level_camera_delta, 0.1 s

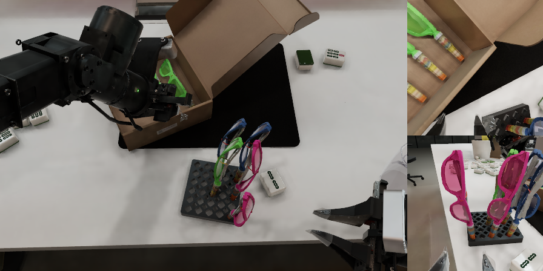R 171 498 148, -95 10 31, 31 -2 95, 28. L -61 498 348, 46 84 29, 87 -35 -35, 21. Camera 603, 0 86 51, 100 0 0

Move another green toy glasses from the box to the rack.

R500500500500500500500 L493504513484483509499
